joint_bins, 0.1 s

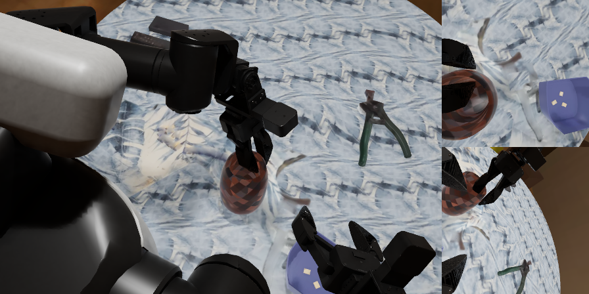R joints 24 0 -46 -155 -9 77 66, 313 -298 223, 76 46 -46, 29 -87 -39, 92. L joints -69 9 -83 -90 10 57 -60, 401 -137 113, -11 -35 -93, -95 32 -1, 19. Camera -34 -266 967, 44 23 -87, 45 -89 0

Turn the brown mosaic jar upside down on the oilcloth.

130 128 127 126 113 131 116 255 131 128 136 133 134 131 126 0
